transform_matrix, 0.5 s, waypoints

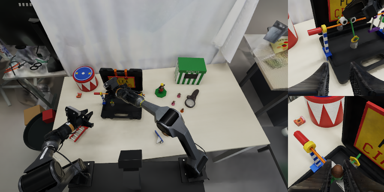R 439 145 169, 58 51 -63, 66 -75 0, 15. L 286 262 181, 78 -41 -47, -46 -89 0, 28. Camera -112 -33 950, 54 -3 -84, -5 -100 0
right matrix: 0.480 0.657 0.580 0.439 0.415 -0.753 0.510 0.145 0.773 -0.004 -0.635 0.169; gripper: 0.015
left matrix: 0.420 -0.459 0.783 0.286 -0.212 -0.888 -0.407 0.262 0.883 0.004 -0.470 0.181; gripper: 0.028

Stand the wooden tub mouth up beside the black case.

right matrix: 0.483 0.653 0.584 0.440 0.411 -0.757 0.507 0.145 0.773 -0.005 -0.634 0.167; gripper: 0.030
left gripper: 0.029
